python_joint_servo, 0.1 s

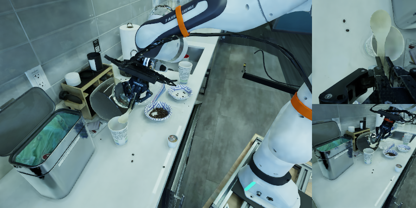R joints 3 -5 13 -130 34 130 57, 499 232 193, 3 44 -90, 89 40 23, 10. Camera 52 538 650, 54 -54 -64, -71 -71 0
arm.servo_j([0.051, -0.083, 0.235, -2.263, 0.593, 2.268, 0.998])
arm.gripper.move(0.010)

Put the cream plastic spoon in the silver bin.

arm.servo_j([0.103, -0.168, 0.325, -2.272, 0.485, 2.351, 1.201])
arm.gripper.move(0.000)
